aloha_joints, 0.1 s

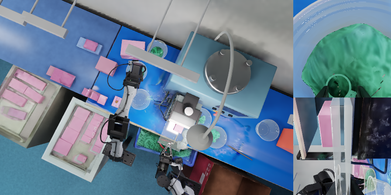R joints 81 92 9 82 74 89, 198 -19 151, 99 13 -1, 0 -2 -100, 8. L joints 10 129 100 -35 -10 -15, 522 351 50, 40 24 -89, 47 -88 -3, 24. Camera 307 173 1174, 9 4 -100, 40 -92 0
[0.171, 2.255, 1.752, -0.617, -0.177, -0.266, 0.24, 1.411, 1.602, 0.158, 1.432, 1.285, 1.560, 0.08]

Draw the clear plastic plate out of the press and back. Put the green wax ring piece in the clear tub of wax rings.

[0.161, 2.232, 1.733, -0.558, -0.172, -0.280, 0.13, 1.411, 1.602, 0.158, 1.432, 1.285, 1.560, 0.00]
